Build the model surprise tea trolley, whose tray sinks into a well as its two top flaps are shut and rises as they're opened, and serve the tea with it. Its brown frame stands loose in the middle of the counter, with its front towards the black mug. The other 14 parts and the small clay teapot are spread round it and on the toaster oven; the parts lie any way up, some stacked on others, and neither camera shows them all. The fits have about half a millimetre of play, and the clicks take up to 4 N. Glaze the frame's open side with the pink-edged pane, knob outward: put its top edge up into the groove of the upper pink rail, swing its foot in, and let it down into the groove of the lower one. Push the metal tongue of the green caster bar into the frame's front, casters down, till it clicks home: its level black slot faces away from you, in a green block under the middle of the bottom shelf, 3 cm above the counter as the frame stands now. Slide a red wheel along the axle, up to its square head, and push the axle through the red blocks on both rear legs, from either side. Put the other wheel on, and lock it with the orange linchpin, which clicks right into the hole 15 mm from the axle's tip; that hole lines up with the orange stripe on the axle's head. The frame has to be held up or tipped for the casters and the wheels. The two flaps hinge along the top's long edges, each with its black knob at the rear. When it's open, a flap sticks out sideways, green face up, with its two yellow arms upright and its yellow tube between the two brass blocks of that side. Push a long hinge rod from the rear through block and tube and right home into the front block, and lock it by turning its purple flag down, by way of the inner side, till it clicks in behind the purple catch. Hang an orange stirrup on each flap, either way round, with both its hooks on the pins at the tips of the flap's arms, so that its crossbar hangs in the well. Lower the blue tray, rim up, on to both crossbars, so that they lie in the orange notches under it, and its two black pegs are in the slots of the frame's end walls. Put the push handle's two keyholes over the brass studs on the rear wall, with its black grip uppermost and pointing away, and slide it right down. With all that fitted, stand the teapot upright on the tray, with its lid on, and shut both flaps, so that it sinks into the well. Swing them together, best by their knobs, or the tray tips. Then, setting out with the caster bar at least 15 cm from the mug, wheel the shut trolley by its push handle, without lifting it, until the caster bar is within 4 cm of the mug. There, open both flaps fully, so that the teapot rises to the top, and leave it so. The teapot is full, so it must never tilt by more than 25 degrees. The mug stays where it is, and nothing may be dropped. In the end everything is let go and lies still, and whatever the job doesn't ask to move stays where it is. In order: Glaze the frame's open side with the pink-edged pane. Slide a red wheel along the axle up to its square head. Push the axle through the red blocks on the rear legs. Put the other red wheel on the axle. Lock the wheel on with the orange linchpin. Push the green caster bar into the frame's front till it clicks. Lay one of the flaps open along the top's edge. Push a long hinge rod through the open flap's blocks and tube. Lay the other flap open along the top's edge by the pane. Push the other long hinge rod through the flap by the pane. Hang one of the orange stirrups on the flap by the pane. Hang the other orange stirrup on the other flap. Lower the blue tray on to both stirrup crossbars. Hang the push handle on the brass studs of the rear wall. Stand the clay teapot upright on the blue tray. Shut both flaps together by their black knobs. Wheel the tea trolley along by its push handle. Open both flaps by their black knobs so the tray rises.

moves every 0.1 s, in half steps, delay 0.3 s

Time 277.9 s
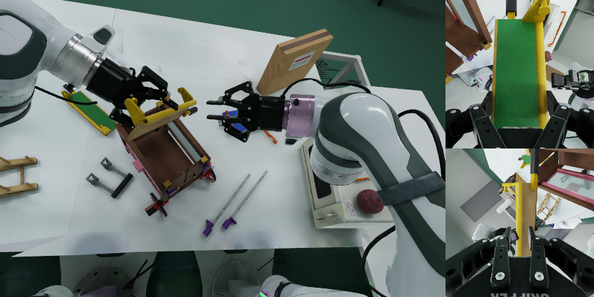C563 R513611321409537521513571431031e595583190 L491617315583552479556424533073e410579212

R531560483499498479500
R535566482500498475500
R542578477501498469500
R531558481501498478500
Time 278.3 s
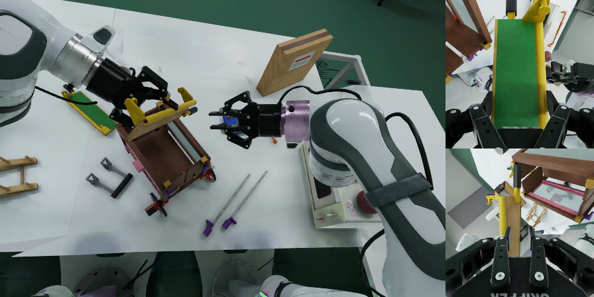C563 R516622319414547519522568431031e595583190 L491617315583552479556424533073e410579212

R531560481499498477500
R534566479500498473500
R539580476500496467500
R529560482500498475500
